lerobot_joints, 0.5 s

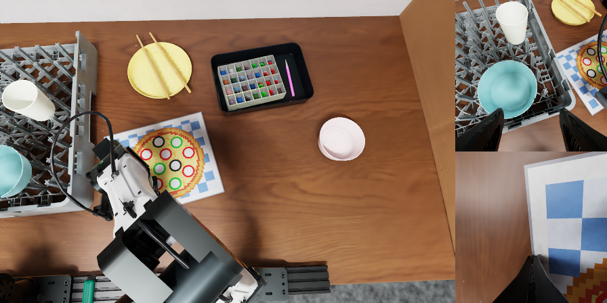R joints 45 110 64 -54 -17 -56, 172 -18 17, -33 11 -94, 94 16 -31, 0. L joints 17 41 58 -68 22 23, 193 243 260, 68 -18 -71, -24 -97 1, 49. Camera 135 -204 699, 27 -3 -96, -4 -100 2
{"right_j1.pos": 44.8, "right_j2.pos": 110.3, "right_j3.pos": 64.5, "right_j4.pos": -54.3, "right_j5.pos": -17.4, "right_j6.pos": -55.5, "right_grip.pos": 0, "left_j1.pos": 16.6, "left_j2.pos": 40.8, "left_j3.pos": 58.3, "left_j4.pos": -68.2, "left_j5.pos": 22.4, "left_j6.pos": 23.2, "left_grip.pos": 54}

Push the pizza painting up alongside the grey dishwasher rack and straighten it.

{"right_j1.pos": 46.0, "right_j2.pos": 109.0, "right_j3.pos": 62.5, "right_j4.pos": -55.9, "right_j5.pos": -18.2, "right_j6.pos": -56.5, "right_grip.pos": 0, "left_j1.pos": 16.6, "left_j2.pos": 40.8, "left_j3.pos": 58.3, "left_j4.pos": -68.2, "left_j5.pos": 22.4, "left_j6.pos": 23.2, "left_grip.pos": 55}
